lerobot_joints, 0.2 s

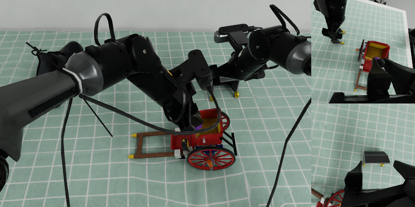R joints 14 119 -100 0 47 5, 510 -165 80, 42 7 -90, 19 -98 1, 96. L joints -36 106 -87 -33 53 59, 319 -38 155, 5 -58 -81, -98 -18 7, 20. Camera 12 52 577, 63 -1 -77, -1 -100 1
{"right_j1.pos": 14.4, "right_j2.pos": 119.4, "right_j3.pos": -100.5, "right_j4.pos": -0.2, "right_j5.pos": 47.2, "right_j6.pos": 5.0, "right_grip.pos": 96, "left_j1.pos": -35.6, "left_j2.pos": 106.0, "left_j3.pos": -86.9, "left_j4.pos": -32.9, "left_j5.pos": 53.2, "left_j6.pos": 59.1, "left_grip.pos": 20}

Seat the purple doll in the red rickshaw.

{"right_j1.pos": 14.4, "right_j2.pos": 119.4, "right_j3.pos": -100.5, "right_j4.pos": -0.2, "right_j5.pos": 47.2, "right_j6.pos": 5.0, "right_grip.pos": 97, "left_j1.pos": -37.3, "left_j2.pos": 106.9, "left_j3.pos": -88.8, "left_j4.pos": -34.0, "left_j5.pos": 51.7, "left_j6.pos": 59.5, "left_grip.pos": 0}
